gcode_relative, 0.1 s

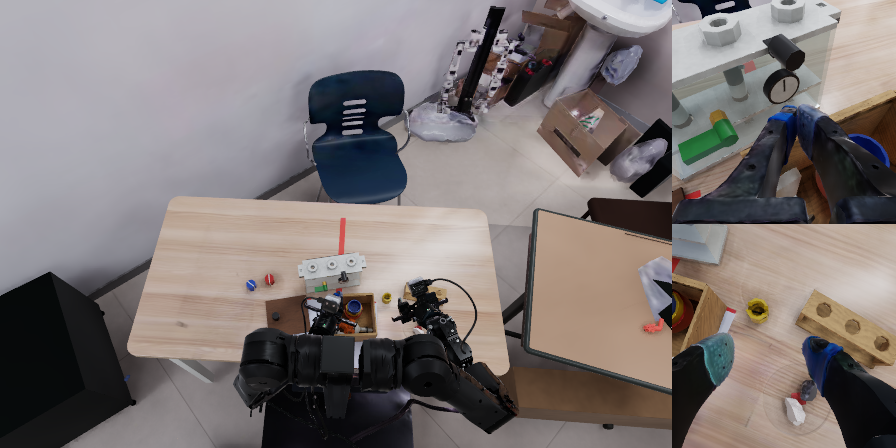R 255 -187 166, 65 28 -71, 39 -92 0, 44. L 280 15 109, 92 -31 -26, -32 -95 -1, 0. Camera -176 15 1324, 50 2 -86, 4 -100 1

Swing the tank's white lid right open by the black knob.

T1 G91 G1 X0.0 Y0.3 Z0.3 A0.0 B0.0 C0.0 S44.7
T2 G91 G1 X1.9 Y-0.9 Z-1.1 A-0.1 B0.1 C-0.1 S0.0
